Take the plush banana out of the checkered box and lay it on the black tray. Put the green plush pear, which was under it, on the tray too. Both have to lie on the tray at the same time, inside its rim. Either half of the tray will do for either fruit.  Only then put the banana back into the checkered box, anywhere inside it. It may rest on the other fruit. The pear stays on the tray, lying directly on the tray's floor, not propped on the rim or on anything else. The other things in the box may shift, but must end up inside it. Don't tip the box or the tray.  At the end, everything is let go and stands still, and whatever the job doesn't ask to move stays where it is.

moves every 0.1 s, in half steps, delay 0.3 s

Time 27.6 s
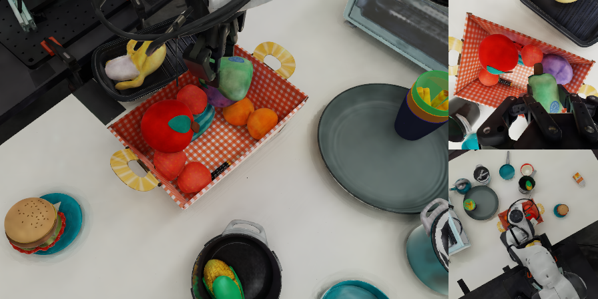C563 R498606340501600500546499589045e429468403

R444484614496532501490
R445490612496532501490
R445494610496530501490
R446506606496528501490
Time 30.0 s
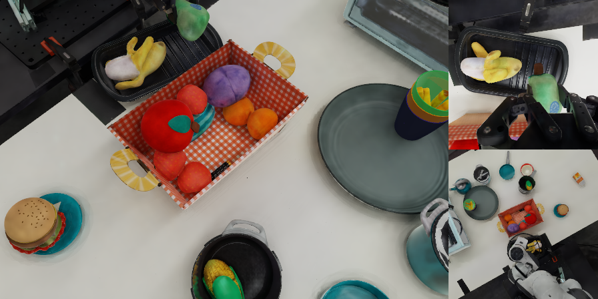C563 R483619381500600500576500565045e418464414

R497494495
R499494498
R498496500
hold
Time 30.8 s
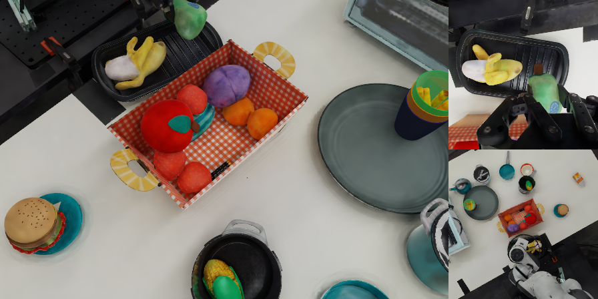C563 R482618381500600499576500565045e418464414

R500528502501502502490
R498550501
R498564501
R500572500
R502570499
R505562497
R509554496
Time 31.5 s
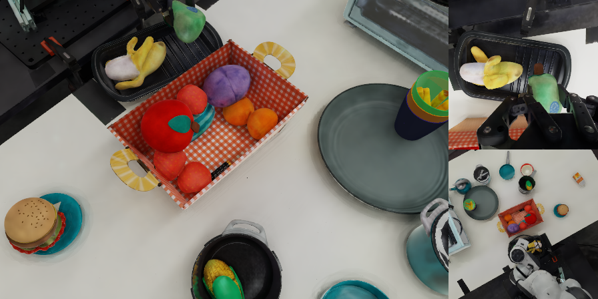C563 R481623382500600499576500565045e422464412

R512544495
R514540493
R514536493
R512536495
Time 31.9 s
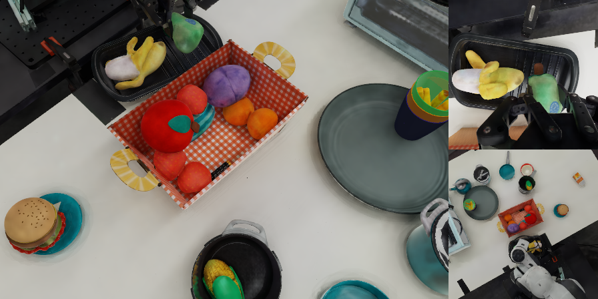C563 R480629383500600500576501565045e430467408

R512534495
R512530495
R512526495
R512522495500504500516
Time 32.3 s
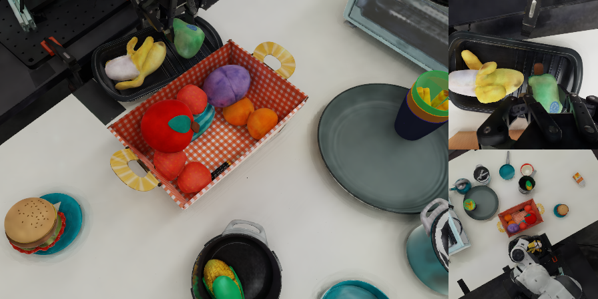C563 R480632382500600500576501565045e434468406

R511518497500504500516
R509516496500504500516
R509516496500502500509
R509516496
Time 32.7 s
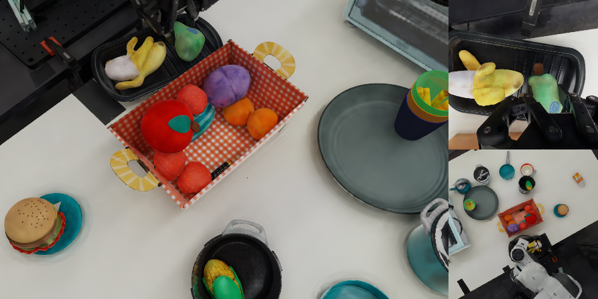C563 R480634382499600500576501565051e436469405

R507514496
R505512497
R504506499
hold
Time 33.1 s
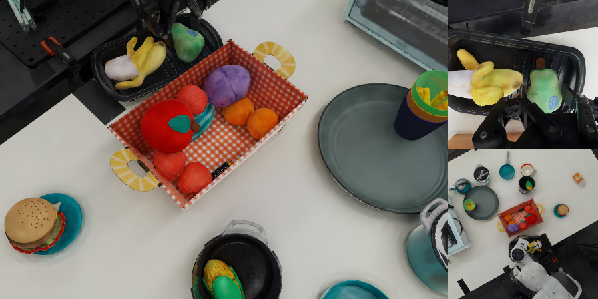C563 R481635382500600499576501565060e437470405

hold
hold
R498496500
R498496500
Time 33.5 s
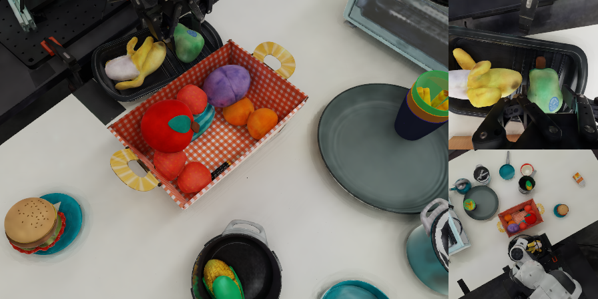C563 R482636382499600500577501564060e439471404

R498496500
R498496500
R498496500
R498496500
R498496500
R498496500
R498496500
R498496500
R498498501
R496498501
R496500501
R496500501
R498468501
R498436500500496500500
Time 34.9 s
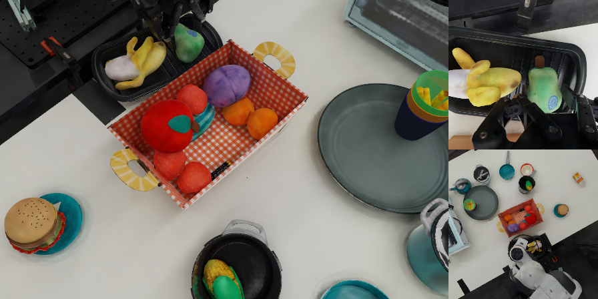C563 R482636382500600499577501564060e438470404

R494424499500480500500
R490420498500464500500
R483430496501454502515
R477442494501448502515
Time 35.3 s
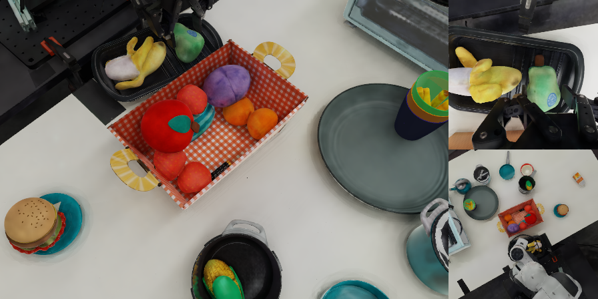C563 R482631381500600499575500566060e433468406

R471454491501446502511
R470462488500446502500
R467470485499446504500
R467476483499444504500
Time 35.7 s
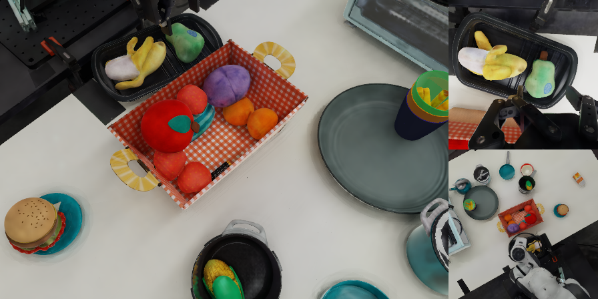C563 R481622380501600500557500582075e421464411

R464482479499444504500
R465486477499444504500
R463490474499444504500
R465492475499444504500
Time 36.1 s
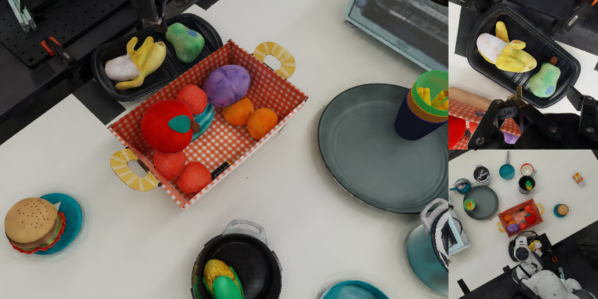C563 R477618378502600500532499595075e414463413

R465494475499444504500
R465494475499444504500
R464496472497444503500
R464496472497444503500
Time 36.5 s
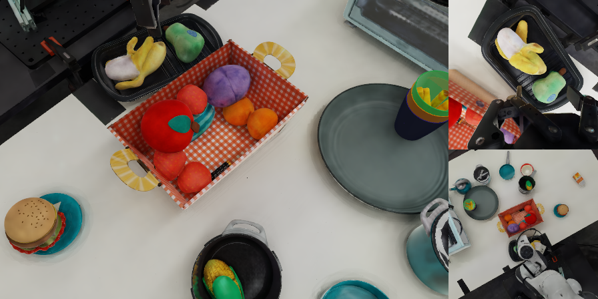C563 R472618374502600500505500600075e410463413

R462496472497444503500
R460496469499444504500
R461496467499446504500
R463496468497452503500
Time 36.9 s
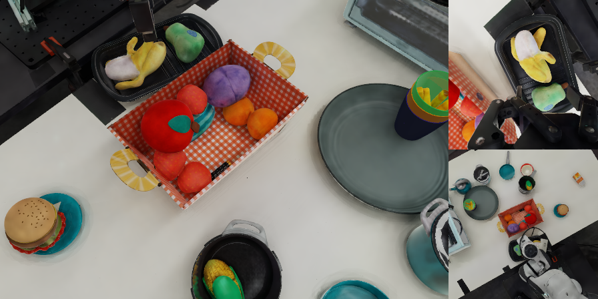C563 R468618371502600500477500597075e407463412

R468496471497460503500
R469496474497468505500
R473496477497474503500
R473496477499476504500
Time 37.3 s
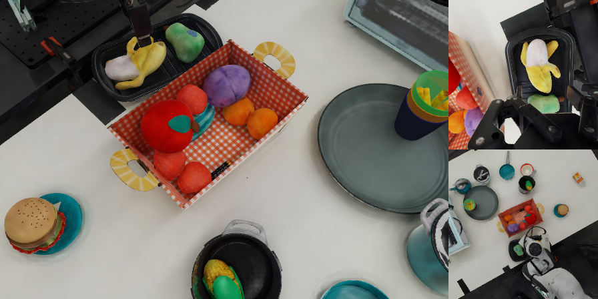C563 R463618368502600501454500589075e404463412

R473496477499478504500
R473496475497478503500
R475494477497482505500
R480496481497488505500
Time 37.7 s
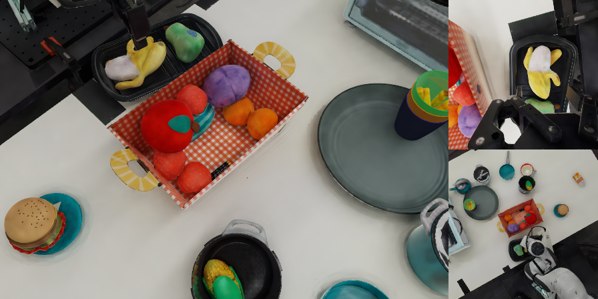C563 R461618366502600501443500582075e403463412

R483496485499492504500
R487496486499496504500
R486496488
R488496489
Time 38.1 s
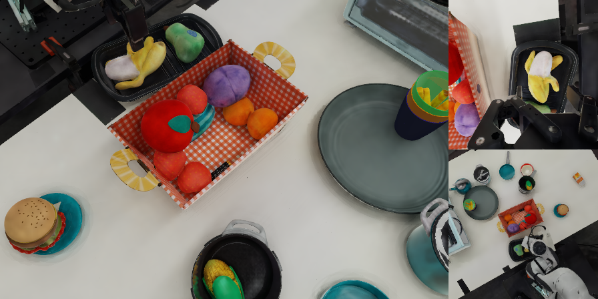C563 R459618365502600501437501578075e402463411

R488496489
R491496487
R495496488
R498496491
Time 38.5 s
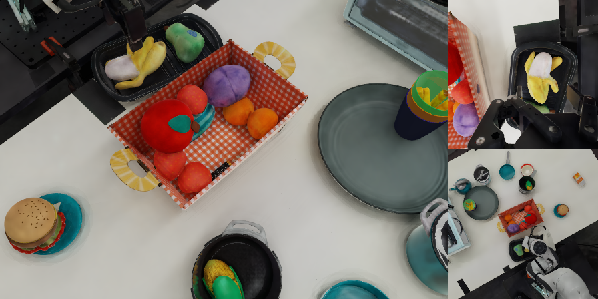C563 R459618365501600501437500577075e401463412

R500498494
R501500496
hold
hold
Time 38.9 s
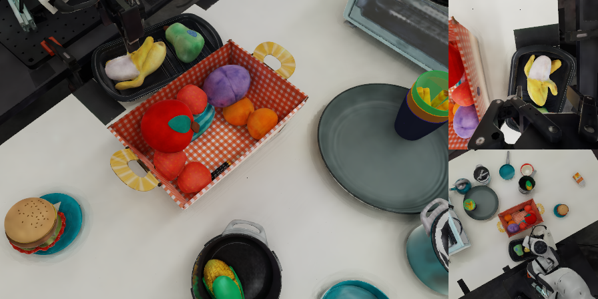C563 R458617364501600500436500577075e400464412

hold
hold
R508526510500488502500
R514548518500474502500
R516574518500468500500
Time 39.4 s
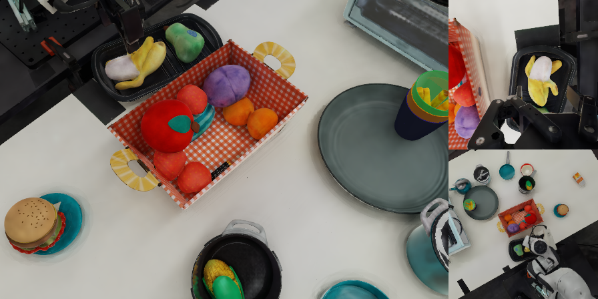C563 R458617363501600500437500577075e401464411

R515588514498468500500
R506584508498476500500
R499576498498484501500
R495566488495488503500
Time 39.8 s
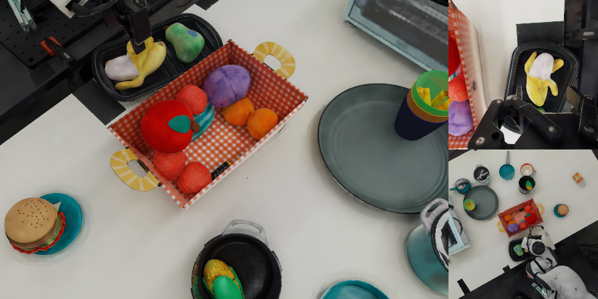C563 R460622366501600501428500570075e409464408

R496554483493492502500e625532488
R496548483493492502500
R492542482493494504500
R488536481493496504500
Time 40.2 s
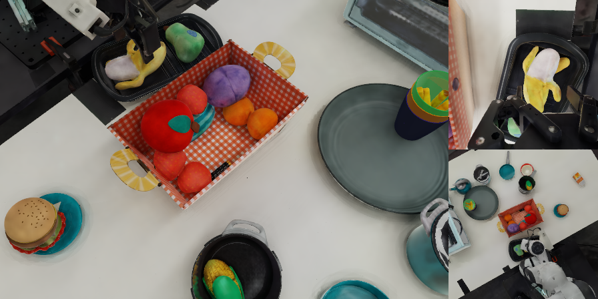C563 R461631368502600503425499566075e425466404

R488532481493496502500
R490530483494498500500
R490526483494498500500
R490522483493498502500
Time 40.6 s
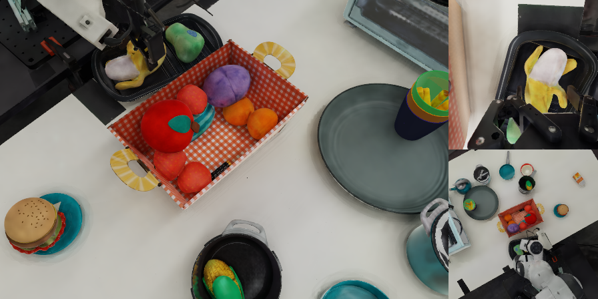C563 R461635368501600503424499565075e434469403

R489520485495498503500
R489516487493498502460
R488512489493498502460
R488510489493498502460
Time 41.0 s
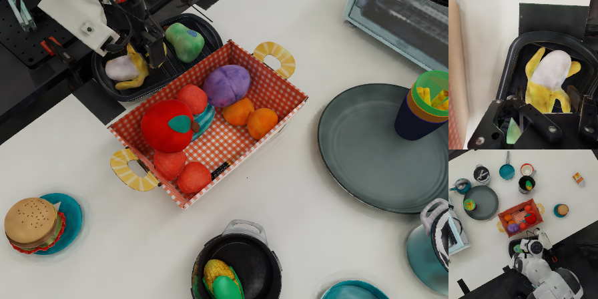C563 R461638368501600503424499565075e437471400

R488508489493498502460
R488510489495498503460
R486510488495498503460
R488510491495498503460
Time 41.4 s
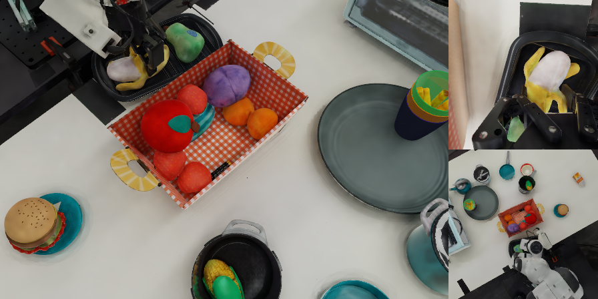C563 R461638368501600502424499565060e438471399

R489508493
R492508498
R494508500
R494506500
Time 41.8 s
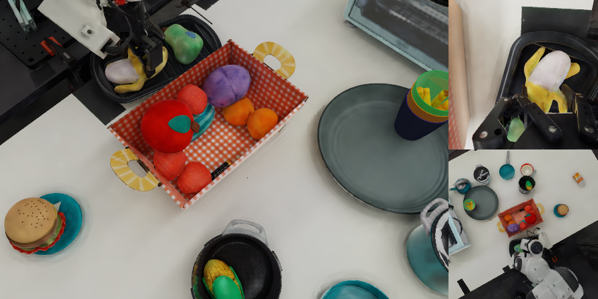C563 R461638366501600500424501564059e438471399

R494506500
R496506501
R496506501
R496506501
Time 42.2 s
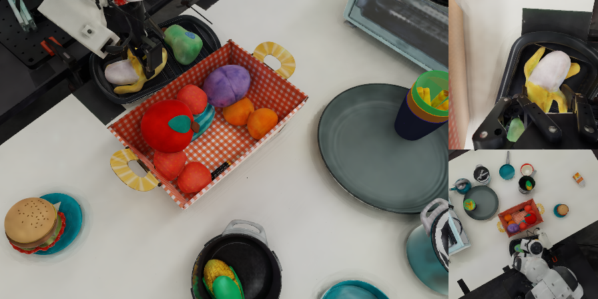C563 R461638366501600499423501564059e439472400

R496506501
R496506501
R496506501
R496506501
R495506503
R495504503
R495506503
R495506503
R495506503
R500478506
R506450510
R507406512e318444543
R510364527507502498490e234436559
R513328532509500496490e174440573
R503338536507500496490e190448568
R494356533503502495490e222460564
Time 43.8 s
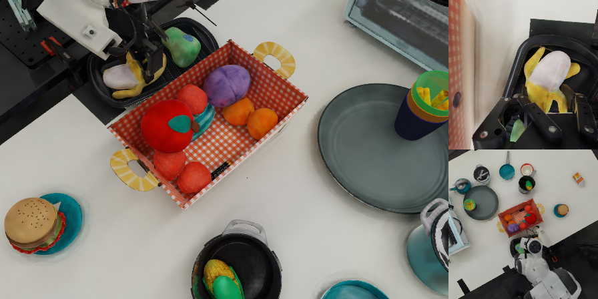C563 R462636362498600497422500562059e435470402

R492342523501498496490e219482576
R507364504500496494490
R528390486501494494490
R541416469501492496490
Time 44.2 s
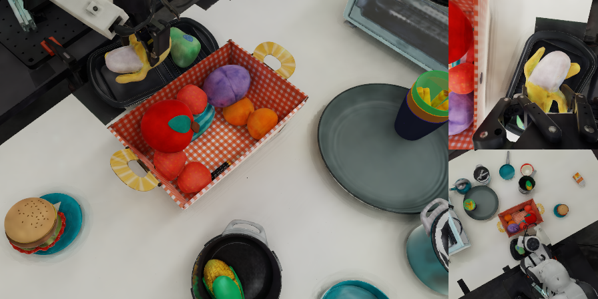C563 R464621362497600499420498560059e414465406

R549446454501488502490
R554468448501486504490
R558484442503486505490
R537494460504490507490
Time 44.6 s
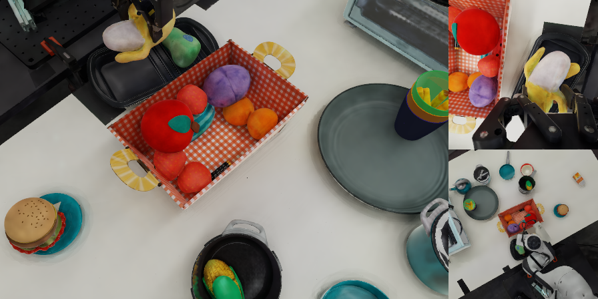C563 R471606357503600499418503557059e399464409

R538500456504490509490
R543502451504488509490
R552500443502488507490
R538500456502490507490
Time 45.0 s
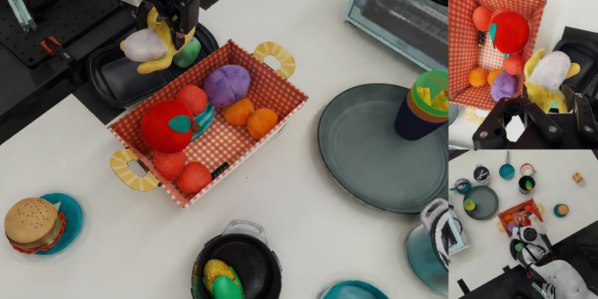C563 R480605349503600498414504552059e407464406

R540500454502490507490
R543500453504490507490
R547498452504492507490
R540498456504494507490
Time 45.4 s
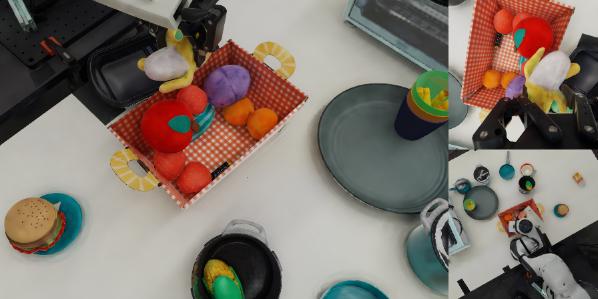C563 R488605341503600498412504546059e419465404

R534498463504496507490
R528496472507496506490
R523494481507498506490
R522492487507500504490
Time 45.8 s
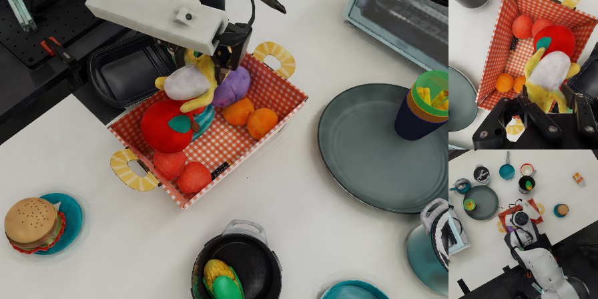C563 R495606333502600497410503543059e430468404

R517490492507500504490
R514490495508500502490
R509490496508500502490
R509488496508502502490
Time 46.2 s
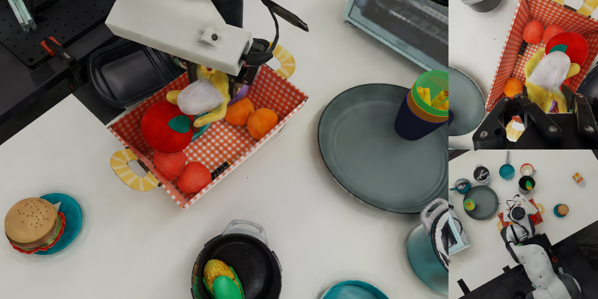C563 R499607329501600497409502542059e437470403

R507488498508502502490
R504488501508502502490
R501488504508502502490
R498486508508502502490
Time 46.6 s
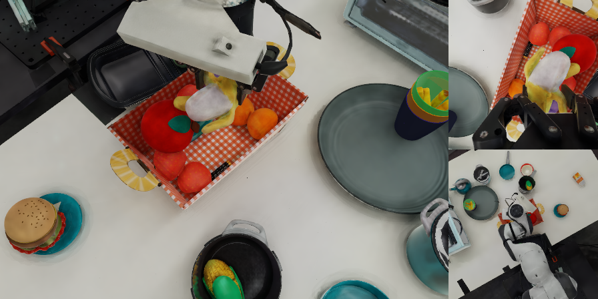C563 R501607327501600497409502541059e440471403

R495486511508502502490
R495486511508502502490
R495486513508502500490
R495486511506502500490
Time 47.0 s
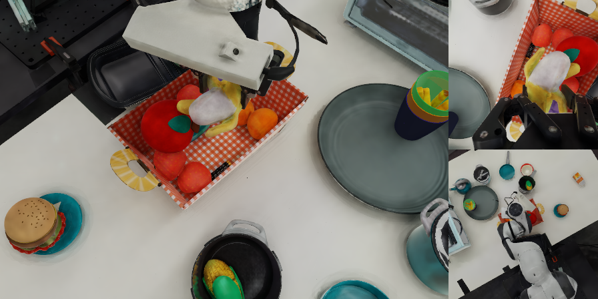C563 R502607326501600497409502541059e442472403

R496486509
R498488510
R498490508
R499494506
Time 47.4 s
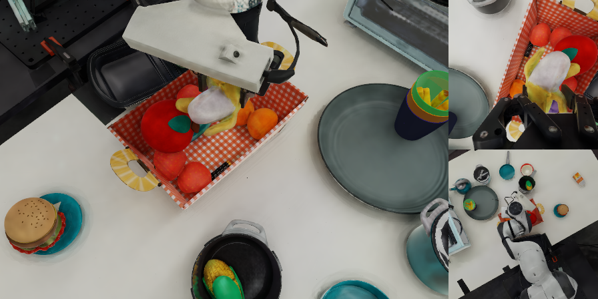C563 R501607326499600499409500542059e441472403

R497498505
R497502503
R495504503
R495504503
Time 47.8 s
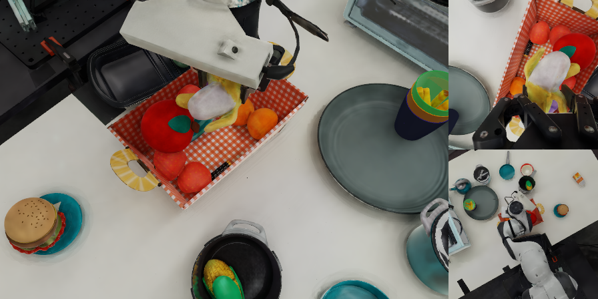C563 R502605327501600500409500542058e440471403

R498502501
hold
hold
hold
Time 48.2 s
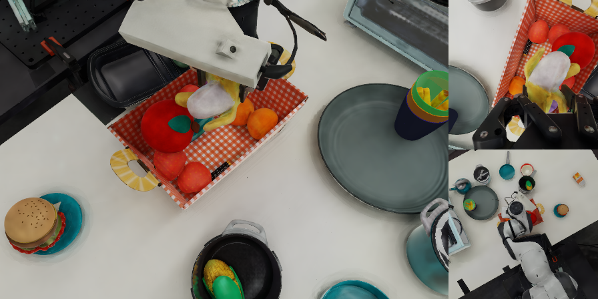C563 R501605328500600501409500542058e440471403

hold
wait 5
R505530495
R512560493
R512560493
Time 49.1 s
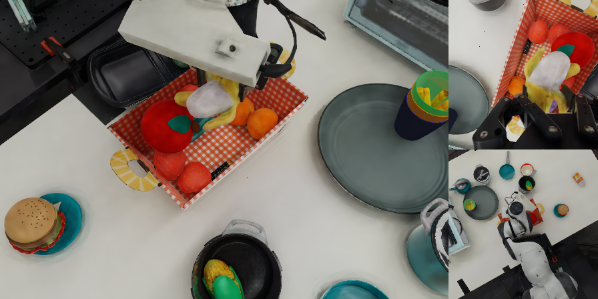C563 R501605328500600500409500542058e440471403

R509578488500502502490
R508582485
R506582485
R504566483
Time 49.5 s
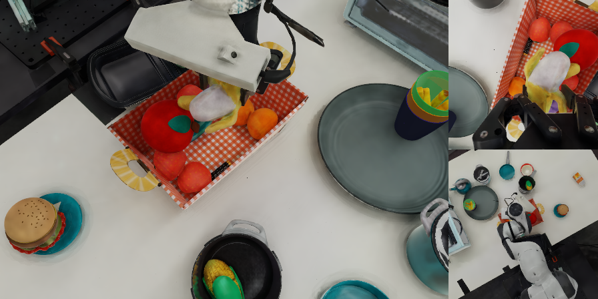C563 R502611329500600499410500543058e443473402

R506558483
R509550482
R511546482
R511542482
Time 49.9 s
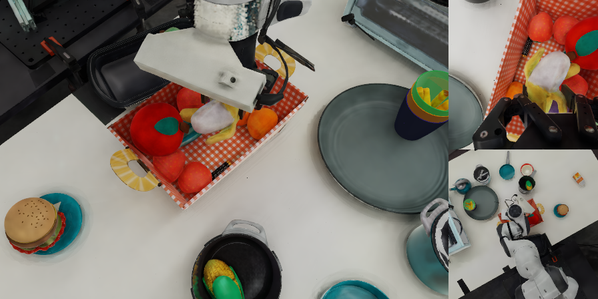C563 R501619329499600499410500544058e449476401

R511538482
R510536484
R510536484
R510536484
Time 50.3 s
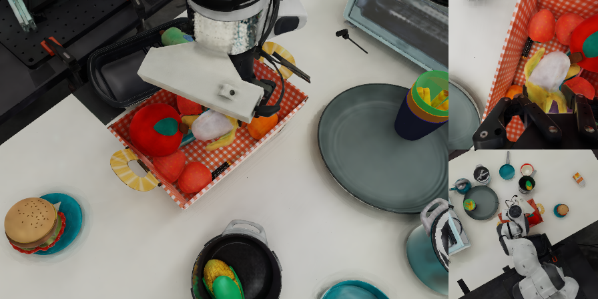C563 R501624329499600499410500544058e452479400

R508532485
R508530485
R508526485
R509524488502498499518
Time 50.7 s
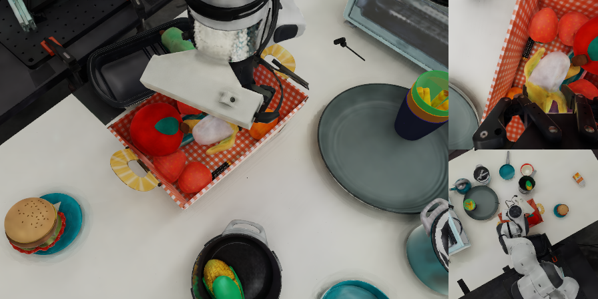C563 R502626328499600499410500544058e454480399

R509520488502498499518
R509518488502498499518
R509518488502498499511
R507518487
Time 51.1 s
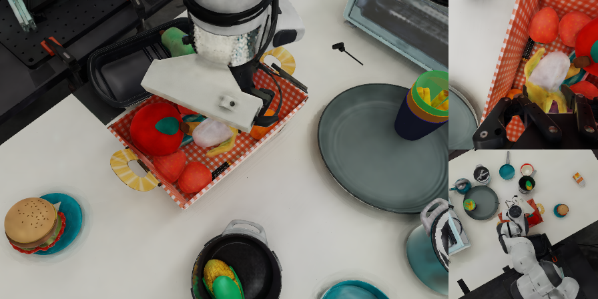C563 R502627328499600499410500544065e454481398

R505518489
R504514493
R503508497
hold
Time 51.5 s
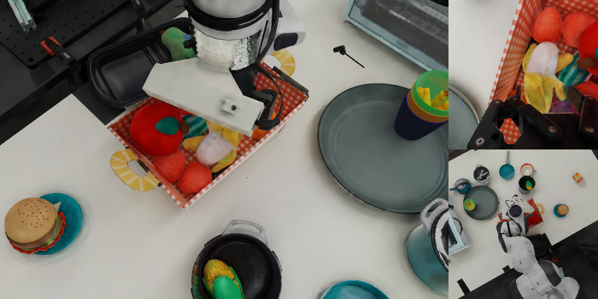C563 R502628327500600499410500543076e456482398

R501496502
R499494504
R499494504
R499494506
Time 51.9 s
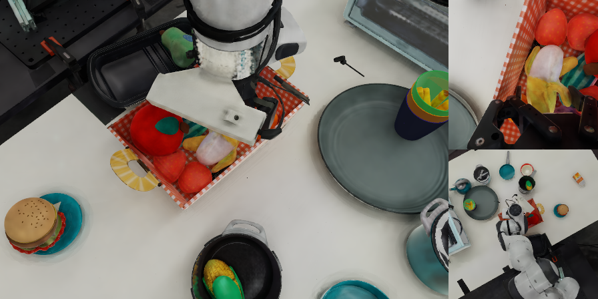C563 R503630326500600499410500543076e457483397

R499494506
R499494506
R499494504
R499494504
R499494504
R498496501
R498496501
